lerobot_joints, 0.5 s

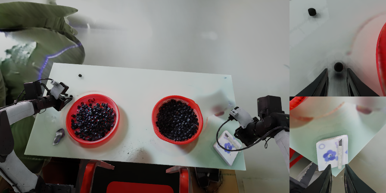R joints -4 84 71 -70 -6 -43, 276 -390 157, 13 10 -99, 63 -77 0, 22. L joints 13 116 60 -2 31 38, 449 408 20, 57 -40 -72, -56 -83 1, 31. Camera 58 -12 909, 43 2 -90, 7 -100 1
{"right_j1.pos": -3.8, "right_j2.pos": 84.4, "right_j3.pos": 71.2, "right_j4.pos": -69.9, "right_j5.pos": -6.2, "right_j6.pos": -42.9, "right_grip.pos": 22, "left_j1.pos": 13.5, "left_j2.pos": 115.6, "left_j3.pos": 60.2, "left_j4.pos": -1.8, "left_j5.pos": 31.5, "left_j6.pos": 37.9, "left_grip.pos": 31}

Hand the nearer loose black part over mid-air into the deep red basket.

{"right_j1.pos": -3.8, "right_j2.pos": 84.4, "right_j3.pos": 71.2, "right_j4.pos": -69.9, "right_j5.pos": -6.2, "right_j6.pos": -42.9, "right_grip.pos": 22, "left_j1.pos": 12.4, "left_j2.pos": 117.1, "left_j3.pos": 60.8, "left_j4.pos": -0.5, "left_j5.pos": 30.8, "left_j6.pos": 36.9, "left_grip.pos": 32}
